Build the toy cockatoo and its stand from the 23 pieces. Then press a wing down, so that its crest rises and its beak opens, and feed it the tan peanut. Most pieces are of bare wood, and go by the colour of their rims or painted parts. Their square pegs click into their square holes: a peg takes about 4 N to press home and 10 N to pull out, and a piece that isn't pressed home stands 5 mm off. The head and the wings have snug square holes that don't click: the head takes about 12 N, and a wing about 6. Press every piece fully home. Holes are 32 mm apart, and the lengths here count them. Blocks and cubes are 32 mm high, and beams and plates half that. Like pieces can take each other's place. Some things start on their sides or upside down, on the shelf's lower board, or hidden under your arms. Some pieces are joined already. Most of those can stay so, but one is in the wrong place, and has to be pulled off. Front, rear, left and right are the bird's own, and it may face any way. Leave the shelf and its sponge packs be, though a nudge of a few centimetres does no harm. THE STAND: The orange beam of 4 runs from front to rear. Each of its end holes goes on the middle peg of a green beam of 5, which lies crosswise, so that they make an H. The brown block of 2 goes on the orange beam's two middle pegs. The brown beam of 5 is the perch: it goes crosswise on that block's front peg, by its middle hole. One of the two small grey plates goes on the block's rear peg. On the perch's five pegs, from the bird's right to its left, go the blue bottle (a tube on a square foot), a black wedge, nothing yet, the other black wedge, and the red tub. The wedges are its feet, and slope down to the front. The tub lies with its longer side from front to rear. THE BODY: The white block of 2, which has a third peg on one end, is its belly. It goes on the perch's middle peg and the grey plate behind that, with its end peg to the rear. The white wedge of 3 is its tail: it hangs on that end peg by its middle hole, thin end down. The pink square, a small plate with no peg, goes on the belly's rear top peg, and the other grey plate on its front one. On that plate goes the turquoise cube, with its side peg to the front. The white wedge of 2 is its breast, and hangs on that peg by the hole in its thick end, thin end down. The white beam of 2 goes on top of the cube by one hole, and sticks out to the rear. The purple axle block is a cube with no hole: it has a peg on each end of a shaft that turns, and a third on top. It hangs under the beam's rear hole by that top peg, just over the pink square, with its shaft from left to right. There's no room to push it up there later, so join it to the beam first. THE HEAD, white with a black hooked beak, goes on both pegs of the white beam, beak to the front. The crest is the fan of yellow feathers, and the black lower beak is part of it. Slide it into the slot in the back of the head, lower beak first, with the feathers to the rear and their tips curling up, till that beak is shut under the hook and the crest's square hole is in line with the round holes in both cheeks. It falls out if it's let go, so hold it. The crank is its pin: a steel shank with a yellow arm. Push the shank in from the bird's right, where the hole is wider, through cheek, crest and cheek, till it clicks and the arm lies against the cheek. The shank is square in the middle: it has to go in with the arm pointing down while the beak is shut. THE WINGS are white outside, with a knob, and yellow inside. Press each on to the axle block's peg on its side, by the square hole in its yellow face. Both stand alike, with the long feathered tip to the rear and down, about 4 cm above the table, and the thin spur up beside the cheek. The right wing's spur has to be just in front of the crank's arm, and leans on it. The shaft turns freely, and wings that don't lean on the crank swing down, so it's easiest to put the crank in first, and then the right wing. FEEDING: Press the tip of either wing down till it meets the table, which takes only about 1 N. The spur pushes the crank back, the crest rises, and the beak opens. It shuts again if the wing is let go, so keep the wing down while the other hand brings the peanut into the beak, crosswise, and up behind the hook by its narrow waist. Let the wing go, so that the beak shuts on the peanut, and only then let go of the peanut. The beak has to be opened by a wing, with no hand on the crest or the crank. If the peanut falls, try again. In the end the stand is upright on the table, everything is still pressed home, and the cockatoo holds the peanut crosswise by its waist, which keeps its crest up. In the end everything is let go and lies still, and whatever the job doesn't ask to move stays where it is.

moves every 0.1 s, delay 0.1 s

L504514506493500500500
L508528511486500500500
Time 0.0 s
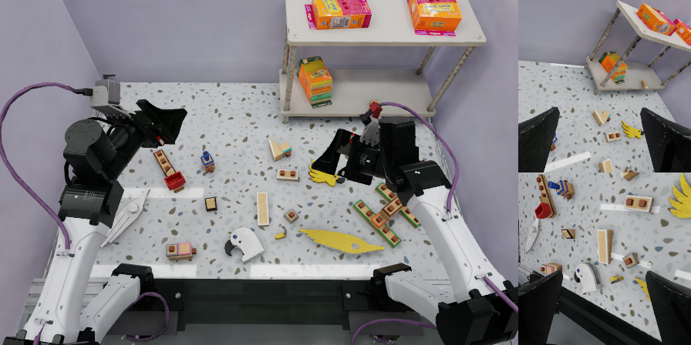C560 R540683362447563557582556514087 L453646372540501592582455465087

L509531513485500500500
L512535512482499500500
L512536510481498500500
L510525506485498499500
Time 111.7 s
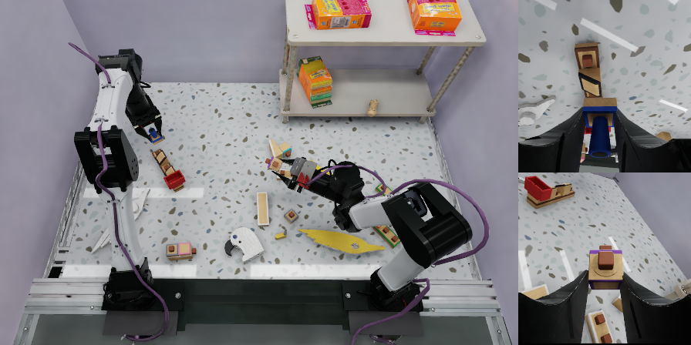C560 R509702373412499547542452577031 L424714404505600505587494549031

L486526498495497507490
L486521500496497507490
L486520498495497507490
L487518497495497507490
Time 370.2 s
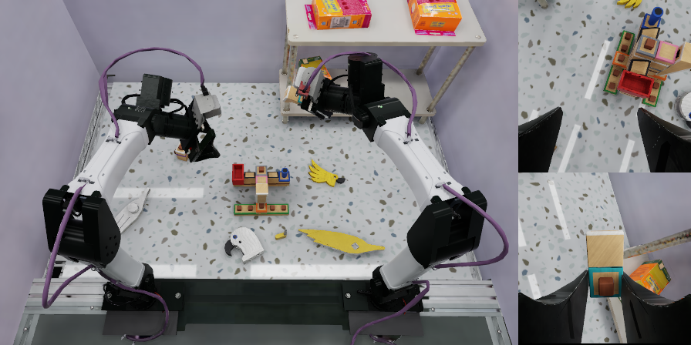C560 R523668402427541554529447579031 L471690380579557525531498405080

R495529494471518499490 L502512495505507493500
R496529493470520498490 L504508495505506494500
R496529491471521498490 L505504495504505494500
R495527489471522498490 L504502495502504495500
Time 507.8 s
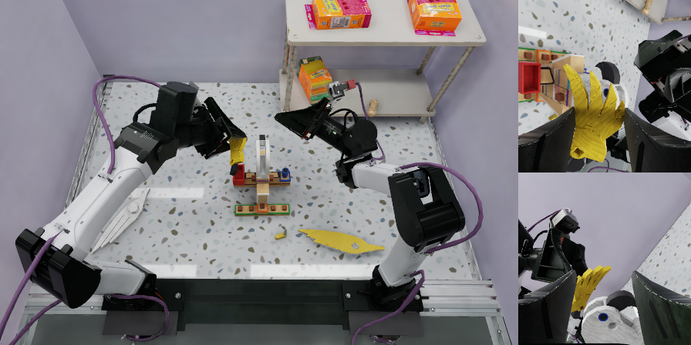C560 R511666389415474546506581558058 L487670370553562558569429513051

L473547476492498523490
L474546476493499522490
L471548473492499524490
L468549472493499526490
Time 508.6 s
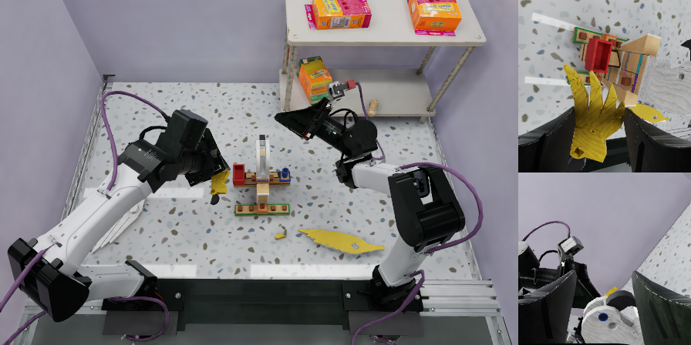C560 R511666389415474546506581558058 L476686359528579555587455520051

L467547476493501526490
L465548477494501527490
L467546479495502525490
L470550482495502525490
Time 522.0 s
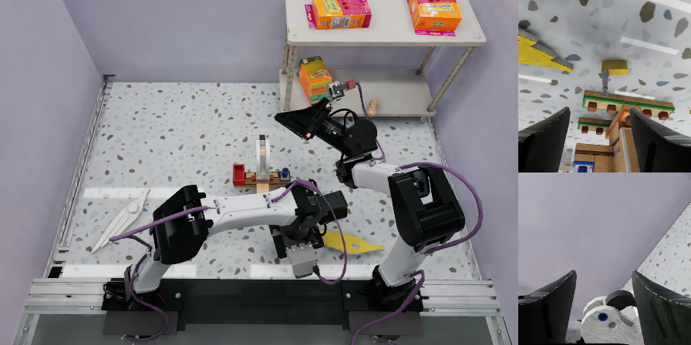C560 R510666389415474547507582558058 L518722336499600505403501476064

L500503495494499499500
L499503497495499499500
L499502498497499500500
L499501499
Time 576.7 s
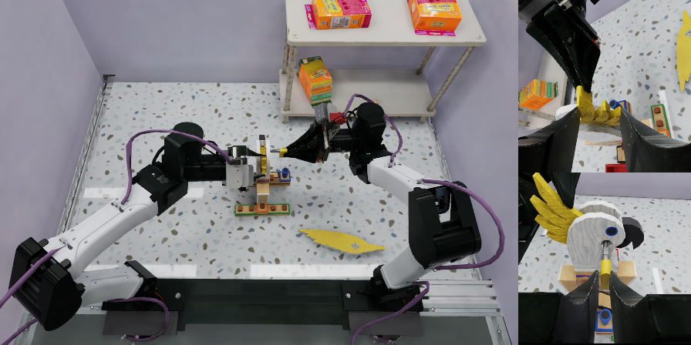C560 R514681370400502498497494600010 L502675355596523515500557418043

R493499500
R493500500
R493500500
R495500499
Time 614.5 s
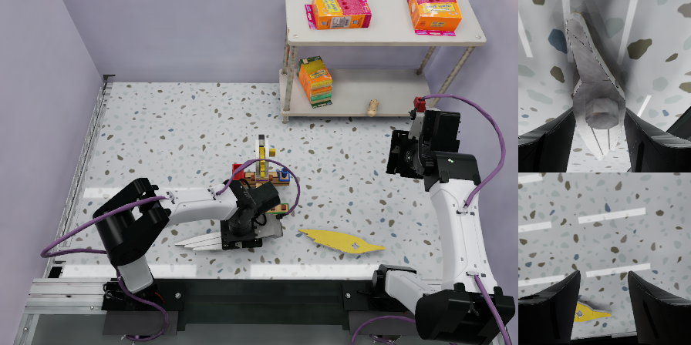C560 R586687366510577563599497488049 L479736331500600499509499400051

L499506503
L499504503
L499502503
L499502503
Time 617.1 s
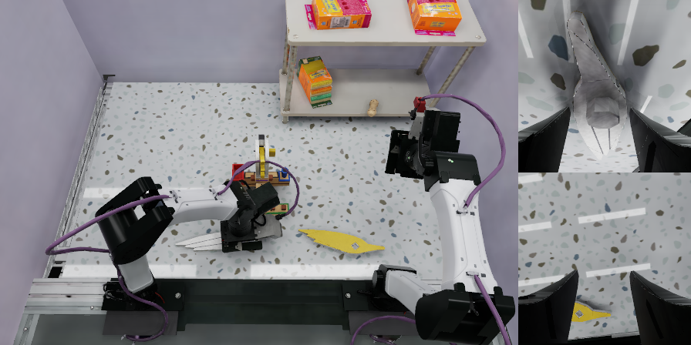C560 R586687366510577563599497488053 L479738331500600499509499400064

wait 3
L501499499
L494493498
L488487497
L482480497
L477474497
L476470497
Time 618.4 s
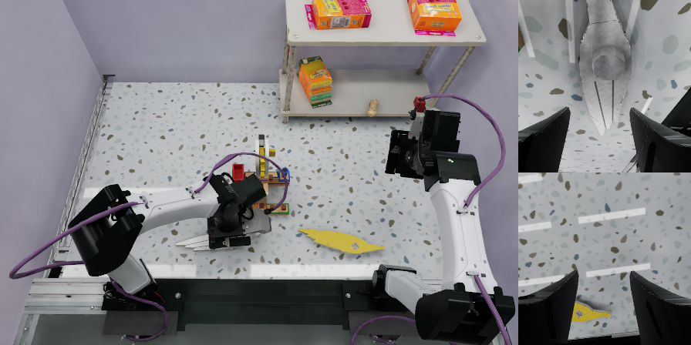C560 R586687366510577563599497488053 L471729332502600501510501400064

L471474492
L471475492
L471475491
L471475492
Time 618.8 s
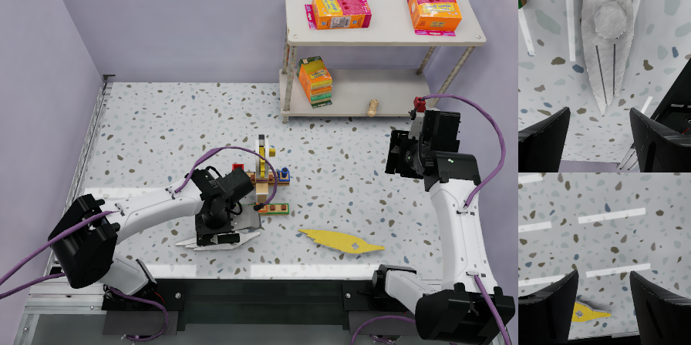C560 R586687366510577563599497488053 L464722331502600501510501401064

L472475493
L476476496500498500500
L480477500501495499500
L486480504502493497500
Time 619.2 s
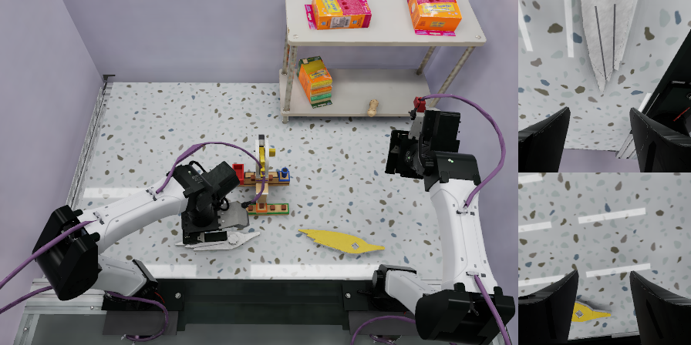C560 R586687366510577563599497488053 L457717330501600500512500401064

L491482508504491496500
L495483510505491495500
L497484510505491495500
L498484511505490495500
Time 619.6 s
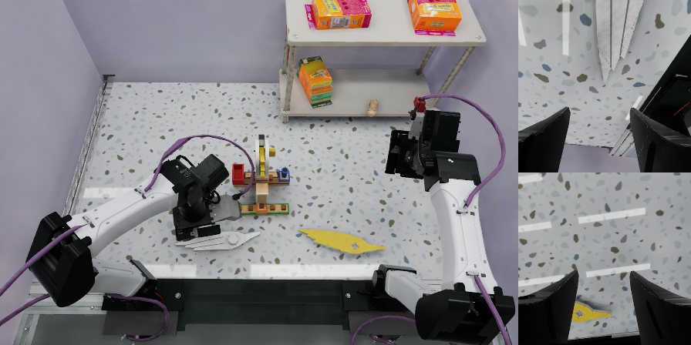C560 R586687366510577563599497488053 L453715332502600501520501402064

L499484511506489494500
L499484511506488494500
L500484512506488494500
L500484513507488493500
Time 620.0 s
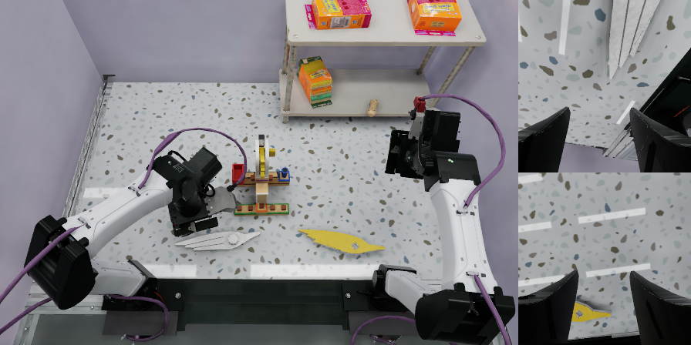C560 R586687366510577563599497488053 L451713335503600504528503404064

L501484514507488493500
L500485513507488493500
L501484514508488493500
R496490511499499500500 L503484514508489493500
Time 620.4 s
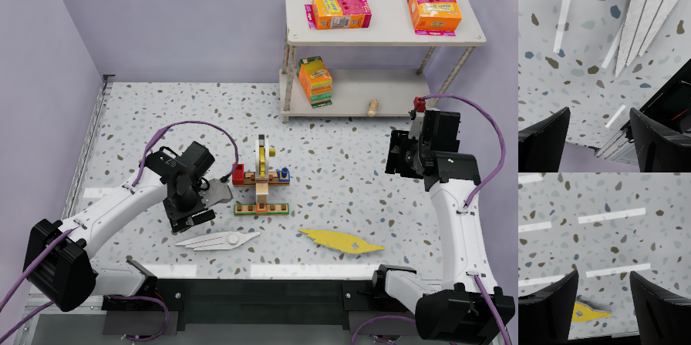C560 R586687366510577563599497488053 L449712337505600506538504408064

R492480521 L504484514508490493500
R489471531499498501500 L504484514508490493500
R490479521 L504486512507492494500
R485485517496496501500 L504486511507492494500
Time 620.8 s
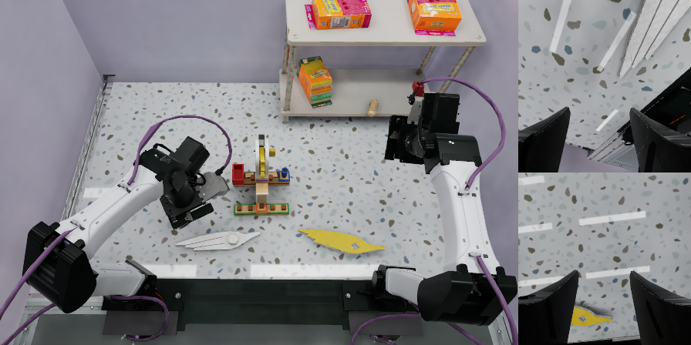C560 R584680374509576564599497490053 L448711339506599509545506411064

R479490515493494501500 L504485512507492494500
R471487522491491501500 L503485513508492493500
R464491523490489502500 L503484514509491493500
R461497517488488502500 L503484514509491493500
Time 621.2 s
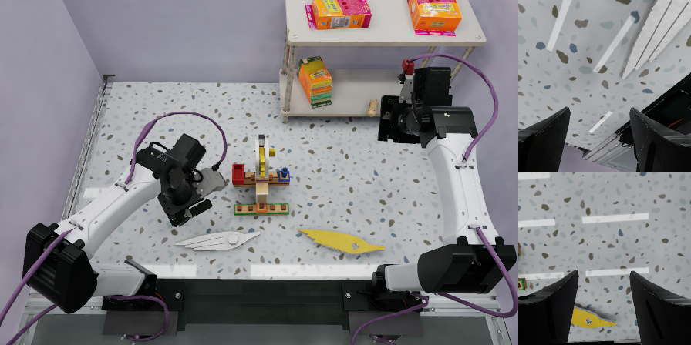C560 R578675383504578562600497497053 L448711340507599511551506414064

R458501511487487502500 L503484513508491493500
R454504505487486501500 L502485514508491493500
R451507501487485501500 L502484514508491493500
R450509497486484501500 L503484514509491493500
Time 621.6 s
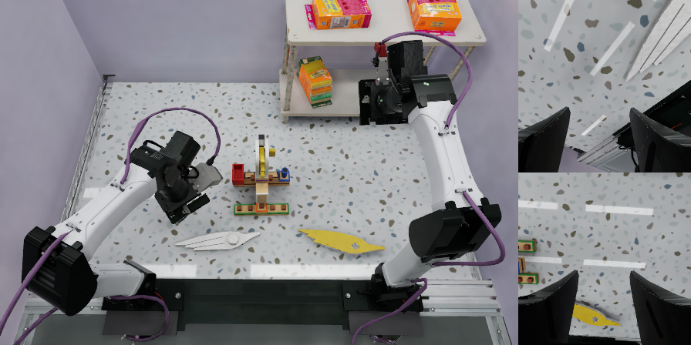C560 R566674391497583555599497510053 L446710342507599514557507418064

R450511493486484500500 L504483514509491493500
R451513490486485500500 L504483514509491493500
R451515486486485499500 L503483515509491493500
R466511485489489499500 L503484513508493494500
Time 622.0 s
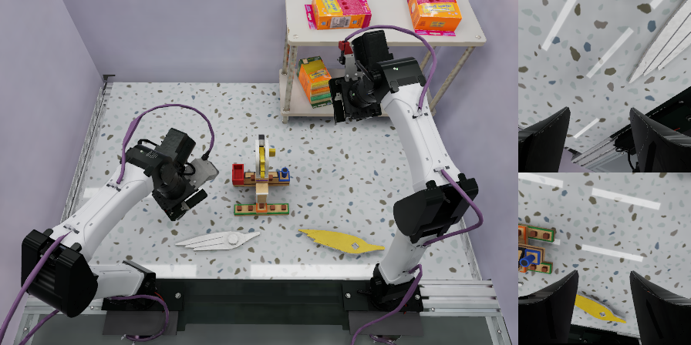C560 R551676393490588546597498525053 L445709344508598517562508422064

R467511484490489499500 L503484513508493494500
R467512481489489498500 L503483513509493494500
R459513480489487498500 L502483514509492493500
R466512482491489498500 L503483513509493494500
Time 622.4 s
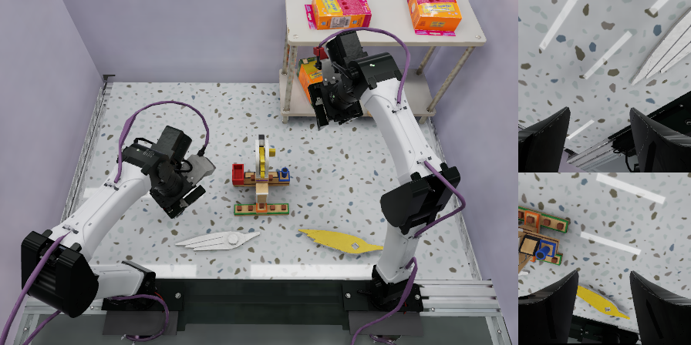C560 R540679391487591539594499535053 L444708345508598519566509426064

R468516478490490497500 L503483514509493494500
R470515476490490497500 L504483514509493494500
R463515475490489497500 L502482515509492493500
R470513478491491497500 L503483513509493494500
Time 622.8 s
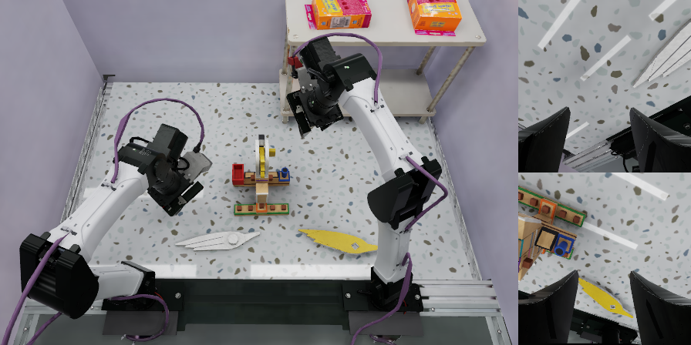C560 R529683387485594532589499545053 L443708347508597521570509429064

R470515475491491497500 L502482514509492494500
R473515472491491496500 L502481515510492493500
R477512475492493497500 L502482515510492493500
R476512474492493497500 L500481516511491493500
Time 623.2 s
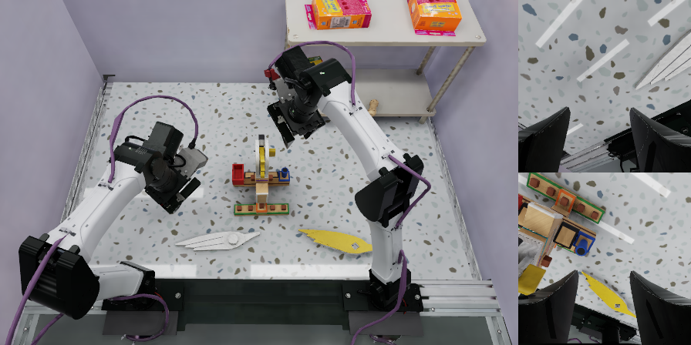C560 R520687383485596525584499554053 L442707348508597524574510434064

R479512476492494497500 L501480516511490493500
R481512476493495496500 L499479517511489493500
R480512474493494496500 L498479517511488493500
R478515471492494496500 L497478518512488493500
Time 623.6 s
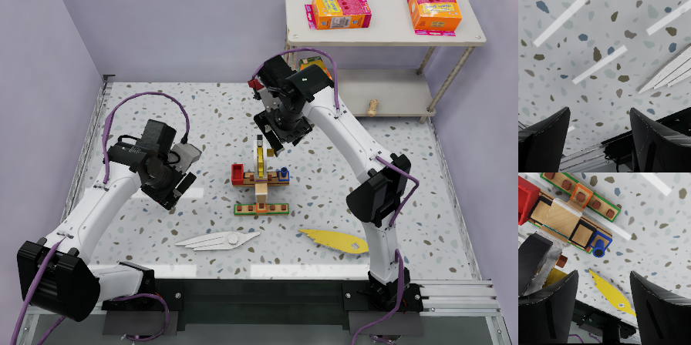C560 R513690379486597522581498559053 L440706350508596528580510440064

R476517467491493496500 L497478518512488493500
R476519467491493495500 L497477518512488493500
R476520465490493495500 L497477518512488493500
R478520465490493495500 L497478517512489493500
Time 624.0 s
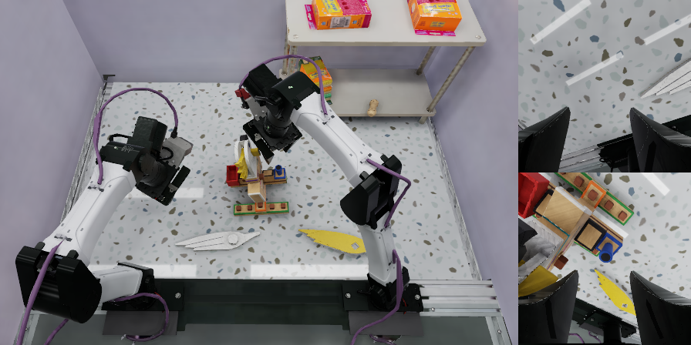C560 R507693374487597520577497564053 L438704352507594532586510449064

R482518467491493495500 L498478516512490494500
R487515470492495496500 L499478515512491494500
R493511475493496496500 L501480514511494495500
R496512478492497496500 L501480514511494495500
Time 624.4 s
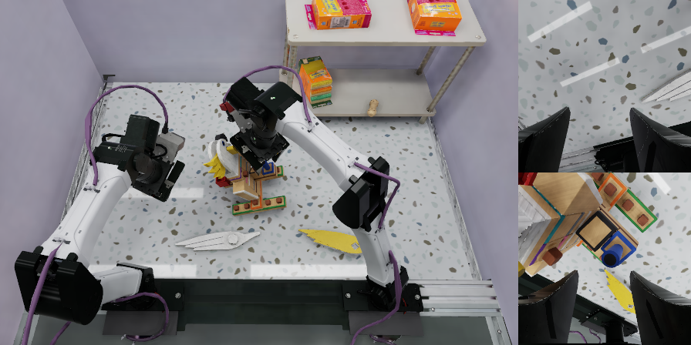C560 R501696369488598516573497568053 L436703354507593535590510457064

R497512480493498496500 L501480514510495495500
R497513480493498496500 L501480514510495495500
R496513479493497496500 L501480514511495495500
R496513478493497496500 L501480513511495495500
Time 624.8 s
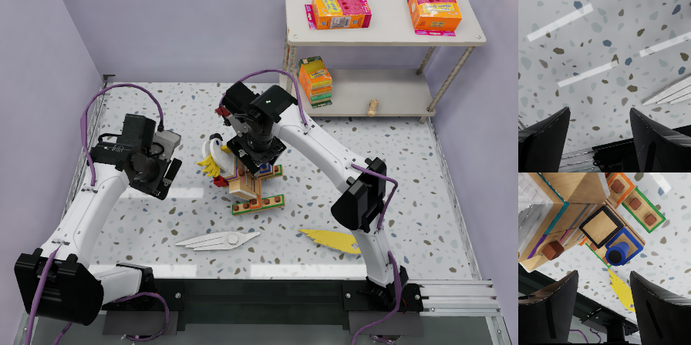C560 R499697367489598515572498570053 L434702354506593537591510460064

R496513480493497496500 L502480513511495495500
R498512482493498496500 L502481512510496496500
R500511485494499496500 L504483511509497496500
R502509487494500497500 L504483511508498496500
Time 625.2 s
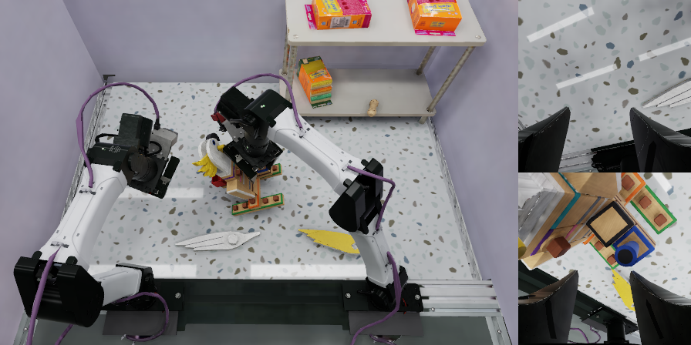C560 R498698364489599514570498571053 L434701355506592539592510463064

R503508488495500497500 L504483511508498496500
R503507488495500497500 L504483511508498496500
R503507488495500497500 L504484510508498497500
R502506488495500497500 L504484510508498497500
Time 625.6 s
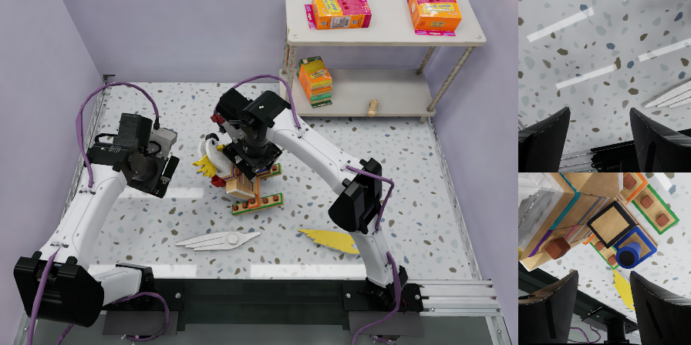C560 R497699364490599513570498571053 L434701355506592539593510463064

R502506488495500497500 L504484510508498496500
R502506489495500497500 L504484510508498497500
R502506489495500497500 L504484510508498497500
R502506489495500497500 L504484510508498497500
R502506488495500498500 L504484510508499497500
R502505488495500498500 L504484510508499497500
R502505489496500498500 L504485510508499497500
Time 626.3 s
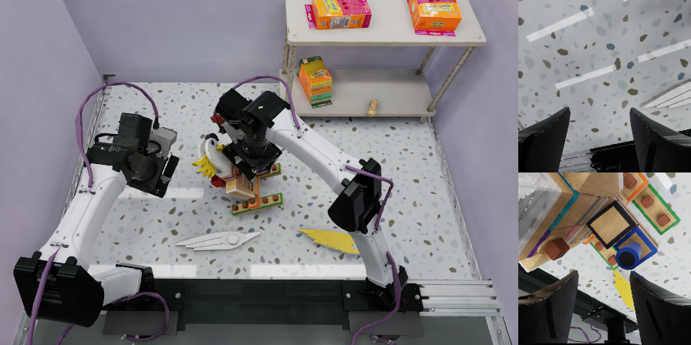C560 R497699364490599512570498571053 L434701356506591540593510464064

R503504490496500498500 L504487508507499497500
R503504490496500498500 L504488508506499497500
R503504490496500498500 L503488507506499497500
R503504490496500498500 L504488507506499497500
R503504490496500498500 L503488507506499497500
R503504490496500498500 L503488507506499497500
R503504491496500498500 L504488507506499497500
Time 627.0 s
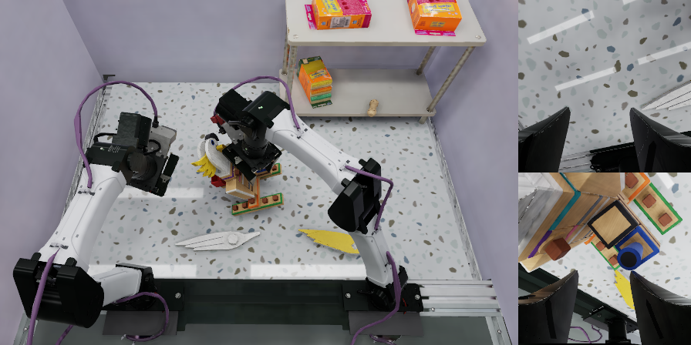C560 R497699363490599512570498571053 L434700356506591541593510465064

R503503491497499498500 L503488507506499497500
R502501494 L503488507506499497500
R502500495 L503488507506500498500
R501499496 L503488507506500498500
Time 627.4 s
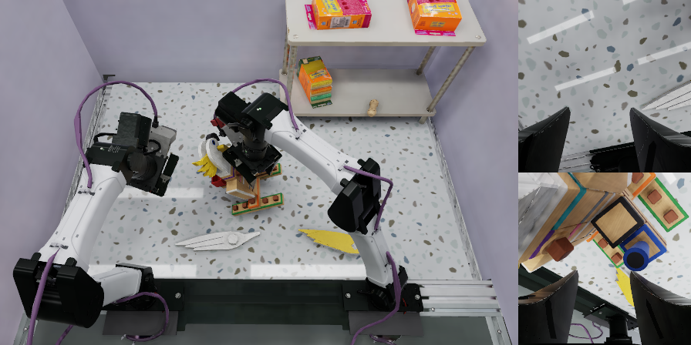C560 R498701362491599510570499571053 L434700356506591541593510465064

R502499497 L503488507506500498500
R497503490498498498500 L500486509507497497500
R491507484497496498500 L497484511509494496500
R487511478497495497500 L492482512510489495500
R485515475497494496500 L488482512510487495500
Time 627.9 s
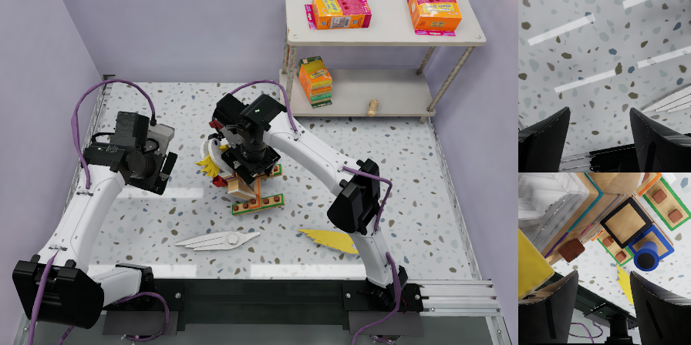C560 R496701360492599509569499572053 L433699357506590544594510468064

R485518474496494495500 L483480513512483494500
R485519475497494495500 L479477515513480493500
R487520476497494495500 L478476514514480493500
R489519476497494495500 L480476514514481494500
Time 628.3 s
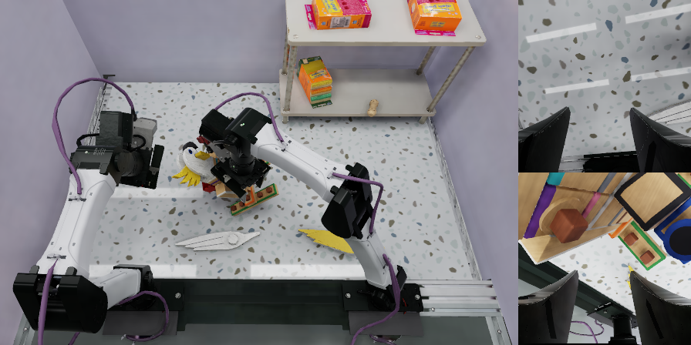C560 R491705352494600506565499576053 L427695359501586551598508485064

R488517478498495496500 L484478512513484495500
R487516481499496497500 L489480512512487494500
R487518481499496497500 L493481511511490495500
R488519480499496497500 L495482511511491495500
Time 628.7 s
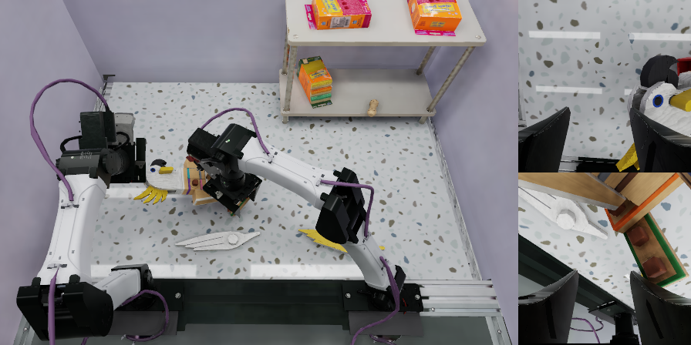C560 R487709345498600503560499580053 L420692360492582557600507503064

R488520481499497497500 L498483511510494495500
R490521482499497497500 L498484509509495495500
R493524485499499496500 L498486508508496496500
R494525486499499496500 L499487508507497497500
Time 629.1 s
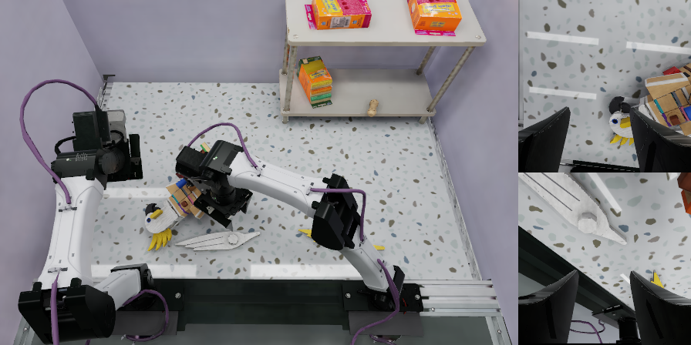C560 R483714338499600502555499583053 L418690361491580560599504510064

R494518491 L501488507506499498500
R493516493 L502489507506499498500
R493515496500499499500 L502489507506500499500
R495513498 L502490506505500499500
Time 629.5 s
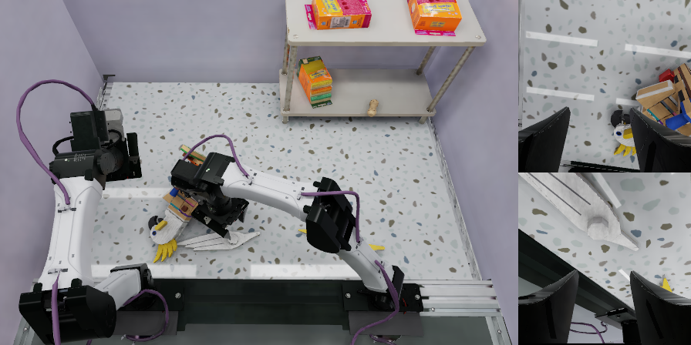C560 R481719334501600501554499584053 L418689362490579560599503512064

R496514498 L501490506505500499500
R497512498 L501491506505500499500
R497510498 L502491506505500499500
R498511498 L502491506505500499500
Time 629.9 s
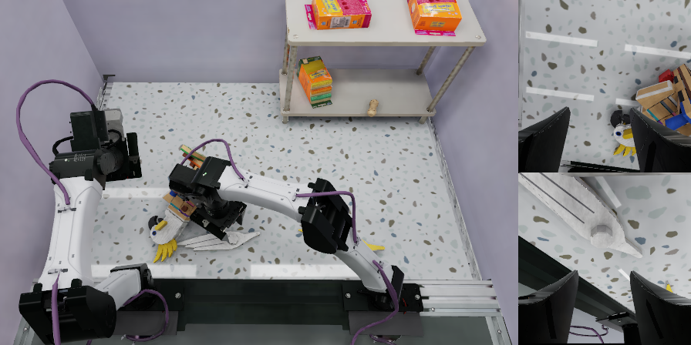C560 R480722333502600501554499584053 L418689362490579560599503512064

R498512499 L501491506505500499500
R498511499 L501491506505500499500
R499510500 L502490506505500499500
R499508499 L502491506505500499500
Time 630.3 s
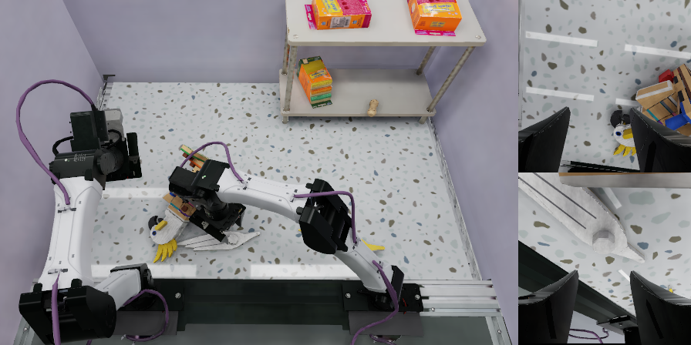C560 R479725333501600501554499584053 L418689362490579560599503512064

R500507499 L502491506505500499500
R500506500 L501491506505500499500
R501506500 L501491506505500499500
R501506500 L502491506505500499500
R501506500 L501491506505500499500
R501506500 L501491506505500499500
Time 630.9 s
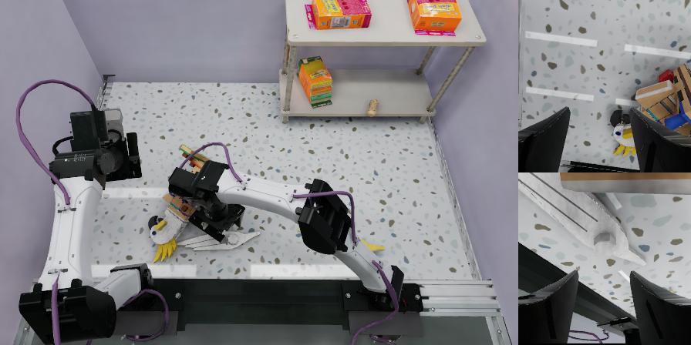C560 R479725333501600501554499584053 L418689362490579561599503512064

R501506500 L502491506505500499500
R501505500 L502490506505500499500
R501505500 L501490506505500499500
R502505500 L501491506505500499500
R502505500 L502491506505500499500
R502505500 L501491506505500499500
R502504500 L501491506505500499500
R501504500 L502491506505500499500
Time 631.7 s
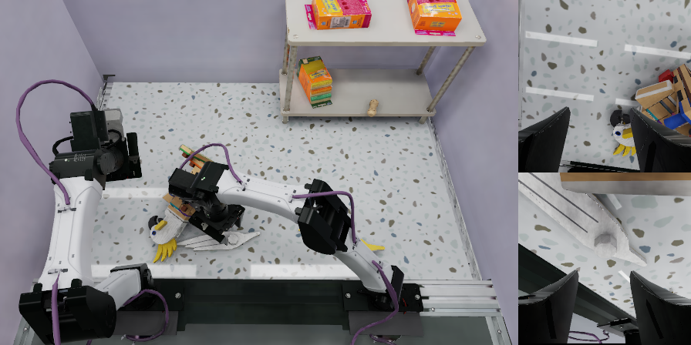C560 R479726333501600501554499584053 L418689362490579561599503512064

R501503500 L501491506505500499500
R501503500 L501491506505500499500
R501503500 L501491506505500499500
R501503501 L502491506505500499500
R501503501 L502491506505500499500
R501503500 L501491506505500499500
R501503501 L501492505504500499500
R501502501 L501492505504500499500
R501503501 L502493505504500499500
R501502501 L501493505504500499500
R501502501 L501493504503500499500
R501502501 L502493504503500499500
R501502501 L502493504503500499500
R501502501 L502494504503500499500
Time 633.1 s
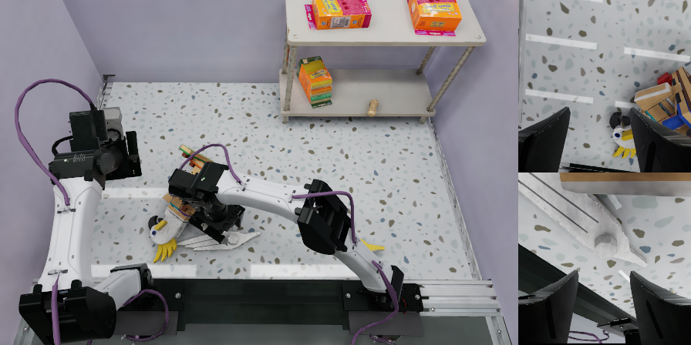C560 R479726333501600501554499584053 L418688362490578562599503512064

R501502501 L501495503
L501495503
R501498501 L502495503
R500496501 L502495503
